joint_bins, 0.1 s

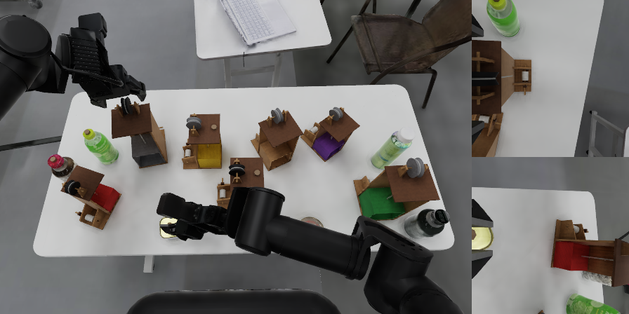R joints -37 -17 75 -98 -33 41 7, 339 182 83, 16 75 -64, 98 -20 1, 25. L joints -92 37 -97 -53 148 57 56, 601 278 264, 24 4 -97, 19 -98 1, 85. Camera 147 -11 875, 43 2 -90, 0 -100 -2

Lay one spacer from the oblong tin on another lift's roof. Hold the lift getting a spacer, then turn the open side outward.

128 128 128 130 128 126 129 58 129 127 128 130 126 128 125 204
